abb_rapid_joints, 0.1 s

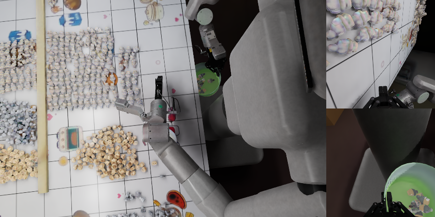R joints -9 67 -66 -92 5 -26 33, -4 -193 -58, -27 74 -61, 96 20 -18, 3. L joints -23 18 60 -86 -118 42 26, 253 -166 46, -13 -85 -51, 1 -52 86, 0. Camera 274 110 898, -2 -18 -98, -99 12 0
T_ROB_R: MoveAbsJ [-8.9,66.6,-66.3,-92.2,4.5,-26.0,33.1], vmax, fine, tool0;
T_ROB_R: g_MoveTo 2.8;
T_ROB_L: MoveAbsJ [-22.6,17.7,60.1,-86.1,-118.4,41.7,25.6], vmax, fine, tool0;
T_ROB_L: g_MoveTo 0.0;

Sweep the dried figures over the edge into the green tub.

T_ROB_R: MoveAbsJ [-9.2,66.7,-66.4,-92.2,4.3,-26.2,32.8], vmax, fine, tool0;
T_ROB_R: g_MoveTo 0.0;
T_ROB_L: MoveAbsJ [-22.8,17.9,60.0,-86.2,-118.2,41.7,25.6], vmax, fine, tool0;
